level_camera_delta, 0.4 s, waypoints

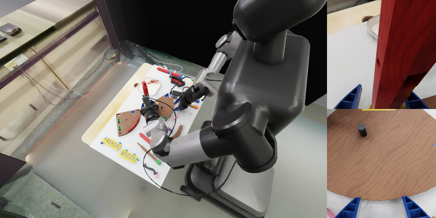R 78 883 545, -52 85 7, 14 0 99, 47. L -114 877 574, -25 44 86, 92 -16 35, 47. Camera 910, 0 86 51, 100 0 0

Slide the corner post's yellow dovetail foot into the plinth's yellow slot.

R493499502500500500499 L500500500500500500499
